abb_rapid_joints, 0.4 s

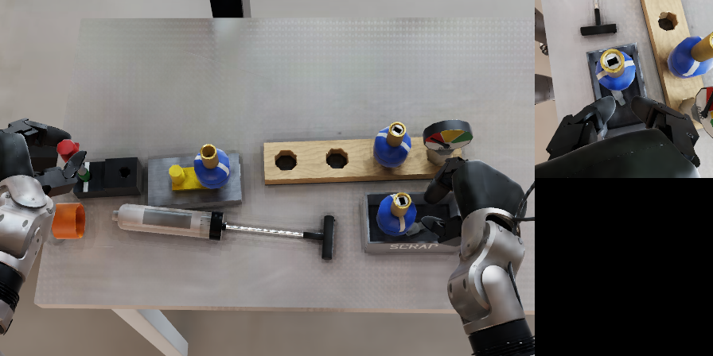R joints -9 -27 12 -4 -39 39 17, 303 -183 61, 8 47 -88, 98 -18 0, 18, tips -11 70 127, -11 96 124, -47 42 59. L joints -29 57 -33 16 -47 32 32, 365 273 107, 51 -57 -64, 73 69 -3, 21, tips 6 69 123, 7 98 130, 45 42 56. Camera 8 -4 865, 39 4 -92, 2 -100 -3
T_ROB_R: MoveAbsJ [-9.3,-27.3,11.9,-4.0,-38.6,38.9,17.3], vmax, fine, tool0;
T_ROB_R: g_MoveTo 17.6;
T_ROB_R: Set_thumb [-11.0,69.9,127.3];
T_ROB_R: Set_index [-11.0,96.1,124.4];
T_ROB_R: Set_middle [-47.4,42.1,59.3];
T_ROB_L: MoveAbsJ [-28.6,57.5,-33.0,15.8,-47.4,32.4,32.0], vmax, fine, tool0;
T_ROB_L: g_MoveTo 21.1;
T_ROB_L: Set_thumb [5.8,69.4,123.5];
T_ROB_L: Set_index [7.1,97.7,129.9];
T_ROB_L: Set_middle [45.1,41.9,55.6];

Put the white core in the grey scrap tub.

T_ROB_R: MoveAbsJ [-5.9,-30.7,1.6,-21.1,-34.5,47.2,28.7], vmax, fine, tool0;
T_ROB_R: g_MoveTo 23.8;
T_ROB_R: Set_index [-10.9,95.6,124.3];
T_ROB_L: MoveAbsJ [-30.8,64.5,-28.2,5.7,-54.3,41.5,34.4], vmax, fine, tool0;
T_ROB_L: g_MoveTo 5.0;
T_ROB_L: Set_thumb [5.8,69.5,123.4];
T_ROB_L: Set_index [7.2,98.2,130.1];
T_ROB_L: Set_middle [45.1,41.9,55.5];
